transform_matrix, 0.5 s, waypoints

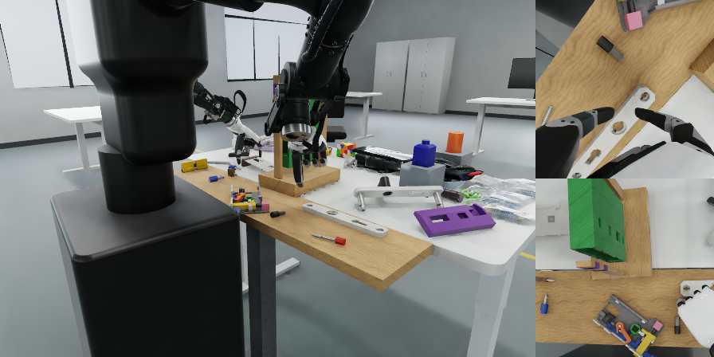R 284 -177 92, 13 13 -98, 67 72 18, 21, tips -3 115 203, -4 157 209, -13 120 143, -34 125 145, -52 130 146. L 464 329 23, 2 -11 -99, 99 15 0, 96, tips 9 76 205, 12 192 214, 20 120 144, 41 126 145, 59 131 145. Camera -231 -769 348, 55 78 -30, 81 -58 -1
right matrix: -0.727 0.674 0.134 0.284 0.687 0.716 0.128 -0.177 -0.009 0.185 -0.983 0.092; gripper: 0.021; thumb: -0.003 0.115 0.203; index: -0.004 0.157 0.209; middle: -0.013 0.120 0.143; ring: -0.034 0.125 0.145; little: -0.052 0.130 0.146
left matrix: -0.145 0.989 0.021 0.464 0.983 0.147 -0.112 0.329 -0.114 0.004 -0.993 0.023; gripper: 0.096; thumb: 0.009 0.076 0.205; index: 0.012 0.192 0.214; middle: 0.020 0.120 0.144; ring: 0.041 0.126 0.145; little: 0.059 0.131 0.145

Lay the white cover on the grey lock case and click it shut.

right matrix: -0.727 0.674 0.133 0.284 0.687 0.715 0.127 -0.177 -0.009 0.184 -0.983 0.092; gripper: 0.026; thumb: -0.003 0.116 0.203
left matrix: -0.150 0.988 0.029 0.463 0.982 0.153 -0.110 0.329 -0.113 0.012 -0.993 0.021; gripper: 0.059; thumb: 0.010 0.084 0.207; index: 0.012 0.184 0.215
